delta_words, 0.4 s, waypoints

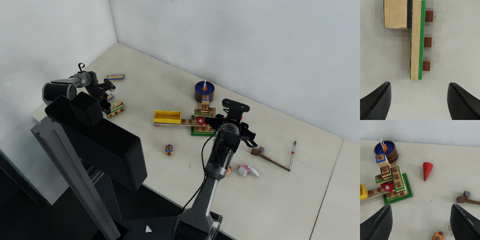R 168 804 606, 21 63 74, 93 11 -35, 57. L -369 1095 915, 11 99 8, 62 0 -79, 54. Camera 1176, -1 79 61, 100 1 0

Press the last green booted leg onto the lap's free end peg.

R right 0 tipaway 0 open 1 L right 1 down 9 tipnear 1 close 1
